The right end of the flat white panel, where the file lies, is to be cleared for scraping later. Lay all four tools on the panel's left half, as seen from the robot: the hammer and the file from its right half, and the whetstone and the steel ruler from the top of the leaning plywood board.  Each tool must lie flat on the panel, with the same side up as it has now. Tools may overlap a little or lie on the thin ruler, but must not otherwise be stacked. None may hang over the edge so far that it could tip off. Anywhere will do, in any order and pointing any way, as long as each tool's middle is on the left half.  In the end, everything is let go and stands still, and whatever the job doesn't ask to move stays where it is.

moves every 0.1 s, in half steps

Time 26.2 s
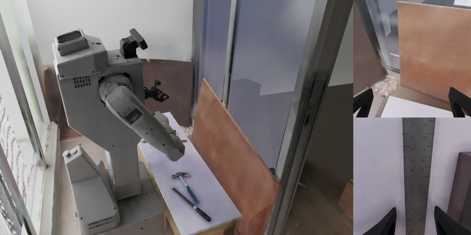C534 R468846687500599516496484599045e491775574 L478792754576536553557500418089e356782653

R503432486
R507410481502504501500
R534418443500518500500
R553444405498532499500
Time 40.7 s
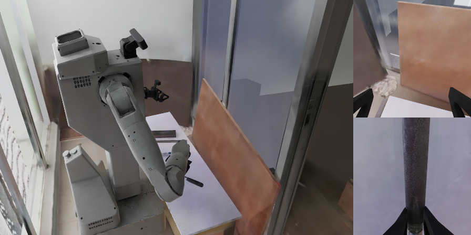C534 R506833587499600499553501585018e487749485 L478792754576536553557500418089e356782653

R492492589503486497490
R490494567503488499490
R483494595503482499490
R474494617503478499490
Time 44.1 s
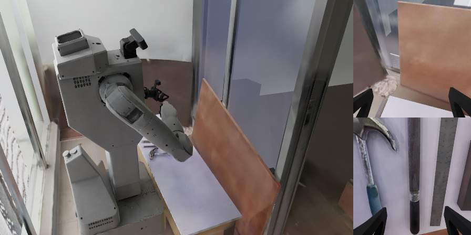C534 R481823674499600500496500600073e501769568 L478792754576536553557500418089e356782653

R478408502501498498523
R486438503501500496511
R487460501e536466512
R488482502e530470510
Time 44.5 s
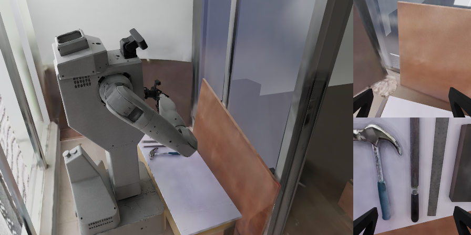C534 R476813674499600499496501600089e507764570 L478792754576536553557500418089e356782653

R506488502
R514490508
R504498501
hold
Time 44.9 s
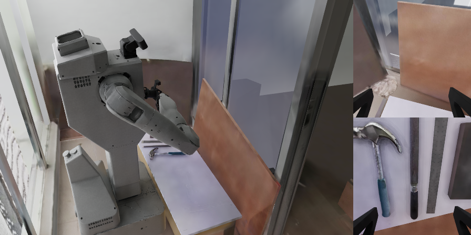C534 R478811674500600500496500600089e509762571 L478792754576536553557500418089e356782653

hold
hold
hold
hold
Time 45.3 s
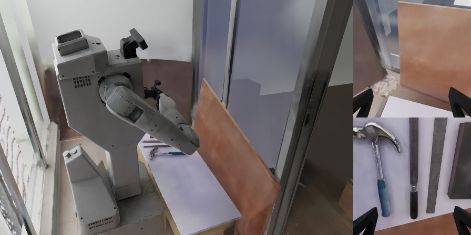C534 R478811675500600500496500600089e509762571 L478792754576536553557500418089e356782653

hold
hold
hold
hold
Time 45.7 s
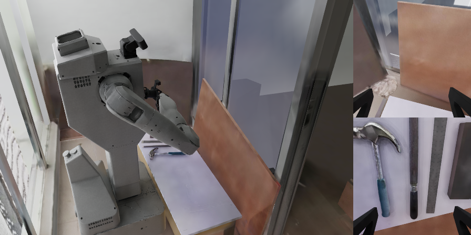C534 R478811675500600500496500600089e509762571 L478792754576536553557500418089e356782653

hold
hold
hold
hold
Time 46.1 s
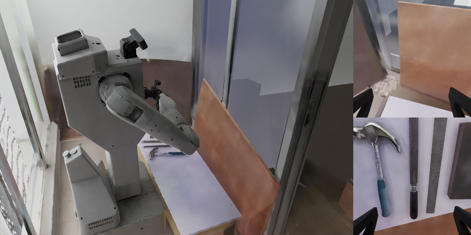C534 R478811675500600500496500600089e509762571 L478792754576536553557500418089e356782653

done
